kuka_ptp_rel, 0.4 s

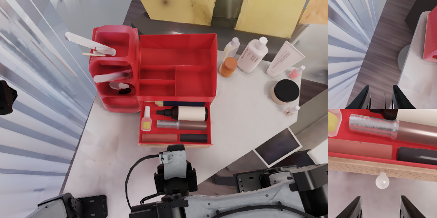R joints 93 102 77 -74 43 97, 100 -13 128, 69 -8 -72, -4 -100 8, 39. L joints 11 79 100 -85 5 11, 283 346 303, 46 -1 -89, -3 -100 0, 24. Camera 57 23 798, 28 -4 -96, -14 -99 0

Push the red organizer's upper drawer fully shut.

R: PTP_REL {A1 1.25, A2 3.88, A3 0.00, A4 -1.84, A5 2.75, A6 9.77}
R: GRIP(39.7)
L: GRIP(23.3)
